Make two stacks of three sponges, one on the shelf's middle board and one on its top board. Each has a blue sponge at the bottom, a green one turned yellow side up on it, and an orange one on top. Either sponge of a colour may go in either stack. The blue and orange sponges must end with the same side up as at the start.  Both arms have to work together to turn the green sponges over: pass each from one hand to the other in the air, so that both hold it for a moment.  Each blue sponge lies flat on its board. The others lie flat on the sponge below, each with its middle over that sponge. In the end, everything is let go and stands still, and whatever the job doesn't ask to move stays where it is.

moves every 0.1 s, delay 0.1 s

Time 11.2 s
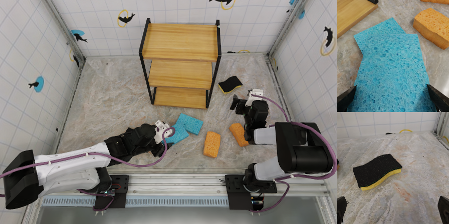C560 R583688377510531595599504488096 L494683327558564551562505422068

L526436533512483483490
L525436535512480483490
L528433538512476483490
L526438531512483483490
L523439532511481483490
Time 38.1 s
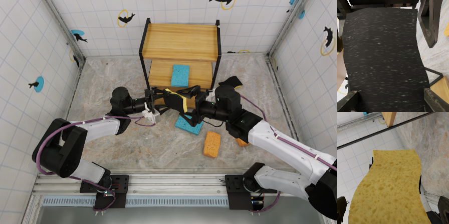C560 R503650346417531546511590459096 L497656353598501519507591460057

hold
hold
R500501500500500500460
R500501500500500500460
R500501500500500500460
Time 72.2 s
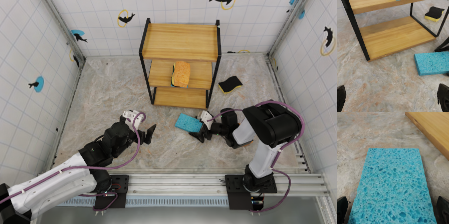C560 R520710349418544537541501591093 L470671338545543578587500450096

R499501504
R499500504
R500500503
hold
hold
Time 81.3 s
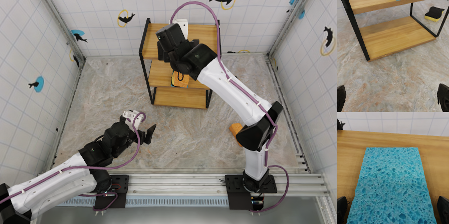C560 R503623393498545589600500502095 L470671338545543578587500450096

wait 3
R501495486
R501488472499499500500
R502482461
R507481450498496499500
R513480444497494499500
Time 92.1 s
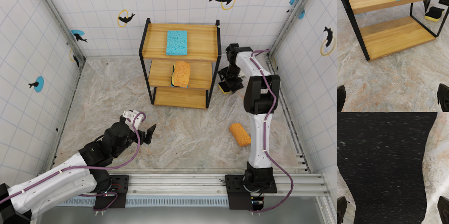C560 R572709406504599509544506410095 L470671338545543578587500450096

R500508504
R500507503
R501507502
R500507502
R500506502
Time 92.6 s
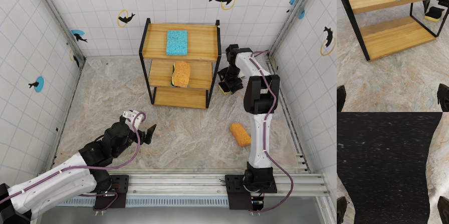C560 R572710406505599510544507410095 L470671338545543578587500450096

R500503502
hold
hold
hold
hold
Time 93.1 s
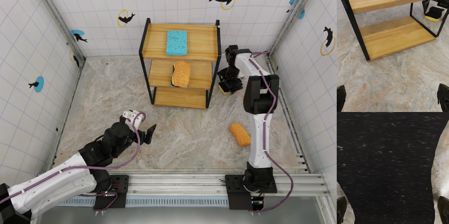C560 R572711407505599511544507410095 L470671338545543578587500450096

hold
R500500499499501500460
R500500499499501500460
R500500499499501500460
R500499499499500500460
R500498500500500500460
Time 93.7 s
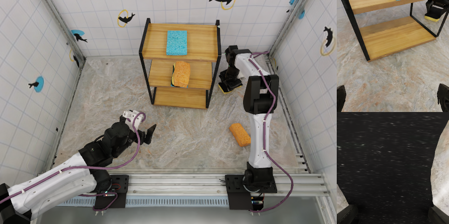C560 R572711407505599510543507410057 L470671338545543578587500450096

R500498500500500500460
R500498500500500500460
R500486498505494499490 L501497500496500497500
R500473497511487499490 L502493500492500495500
R499464492516482498490 L502489500489499494500
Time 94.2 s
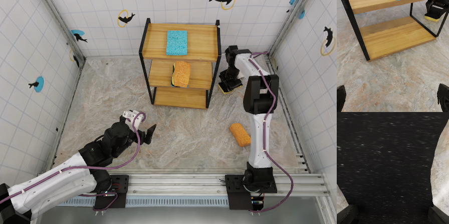C560 R572711405505599511546508411057 L470671338545544578587499450096

R499455491521479498490 L503484501487499492500
R498448496526477498490 L504487500485500492500
R496444500530476499490 L503492498484501493500
R494445501532475500490 L504493496483501493500
R493449497531474500490 L504493495483501492500
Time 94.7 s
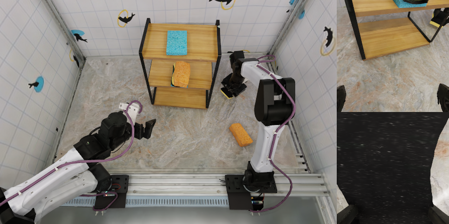C560 R572702393504596526565518426057 L471665340548550572587484453096

R493452494531474500490 L504491496483501492500
R492454492531474501490 L503492496483501492500
R491455489532474501490 L503491495483501492500
R493455487532475501490 L503491495483502492500
R492455485533474500490 L503491494483502492500
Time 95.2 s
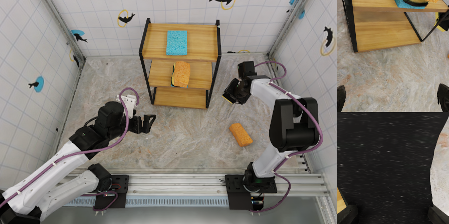C560 R570694379492587548583532455057 L471660340553558562585467459096

R491455484533474500490 L504490494483502491500
R488456483534474499490 L504491493483502491500
R486457482534474498490 L504491494483501491500
R483457482533474496490 L504489494483501491500
R481457482533474494490 L504489494483502491500
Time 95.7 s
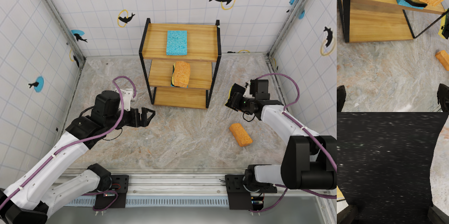C560 R568688367480575563591538483057 L472657341557562553582454466096

R478458484533475493490 L504490493483502491500
R476460483533475491490 L504490492482502492500
R472462484533476489490 L505490492482502492500
R469462485533477488490 L505489493482502491500
R465463487533479487490 L504490492482502491500
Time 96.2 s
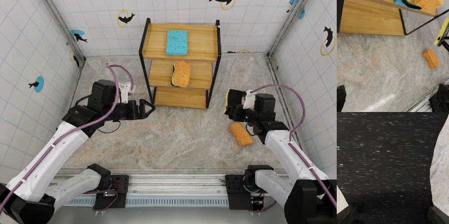C560 R559681356468559574594527520057 L472653342563565542577440476096

R467463490532482486490 L504491492482502491500
R468464494532485484490 L505490492482502491500
R470464497533488483490 L506490492482502491500
R470465500533491483490 L507490491482502491500
R472465502534494483490 L507490491482502490500
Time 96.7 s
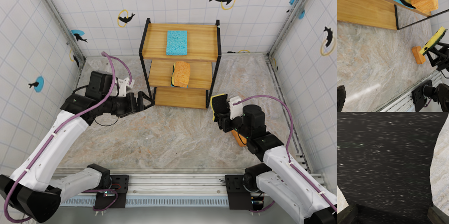C560 R545678349460549577589502545056 L474649342569565532572432486096

R472462505534496484490 L507490491481501490500
R473461506534497485490 L506490492481501490500
R472460507534498486490 L507489492481502491500
R473462506533498487490 L507490492481502491500
R472459504533497488490 L508490492481502490500
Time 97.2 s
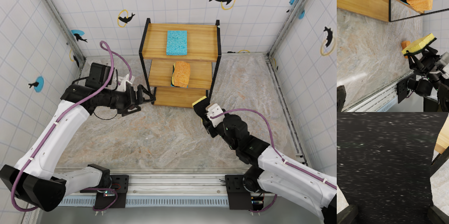C560 R530675347460538583578466553056 L476646343574563521565424498096

R471456502533497489490 L508491491481501490500
R469452501533496490490 L508491492480501490500
R468451500532496491490 L509490492480501490500
R470447500530497493490 L509490493481501490500
R473443500528497497490 L508492492483501491500
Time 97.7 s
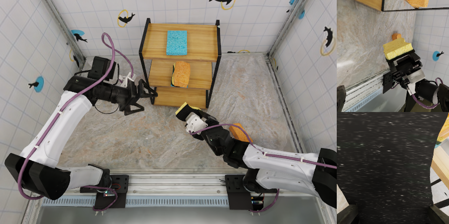C560 R516674345459528587557433548056 L479644343580559511558419511096

R477441501525497501490 L506492492484501492500
R485448502520499505490 L504493493487501494500
R488454500517499505490 L504493494488501494500
R488457499515498505490 L504495494489501495500
R488458498514498506490 L503495494490501495500
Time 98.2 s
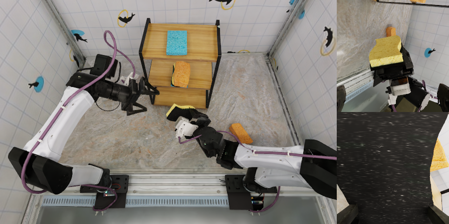C560 R509667344457518589547420539056 L480643343583556506554418519096

R489459499513498507490 L503495494490501495500
R490461499513498507490 L503495494490501495500
R490462499512498507490 L503495495490501496500
R490461498512498507490 L503495495491501496500
R491461498511498508490 L503495495491501496500
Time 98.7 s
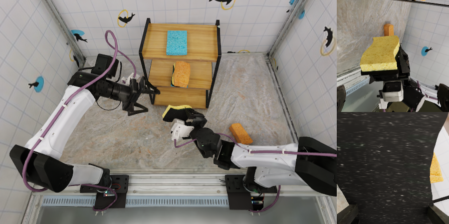C560 R506665344456515588540415534056 L481643343584554504552417522096

R494463499510498509490 L502496494492501496500
R497466500508499510490 L502496495493501496500
R498468500507499511490 L501496495493501497500
R498468500507499511490 L501497495494501497500
R498468500507499512490 L501497496494501498500
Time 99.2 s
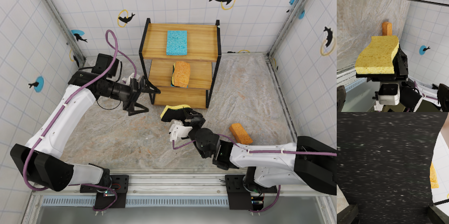C560 R505663343455513588539414532056 L482642342585552502550417525096

R498470500506499511490 L500498497496501499500
R499474499505499510490 L500499498
R500480499504499508490
R500486499503500506490
R500492499501500503490
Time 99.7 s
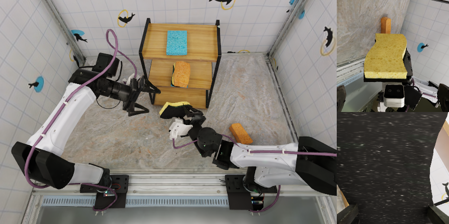C560 R504656344454504589546416528056 L482641341586551499549418528096

R500498499
hold
R500502500
R500504500
R500504500
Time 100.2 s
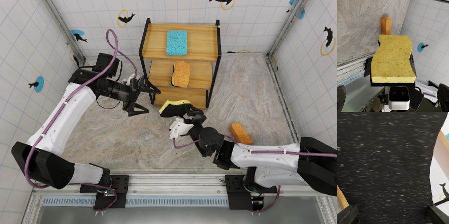C560 R504655343454502589548416527056 L482641341586551499549418528096

R500504500
R500504500
R500504500
R500503500
R500502500
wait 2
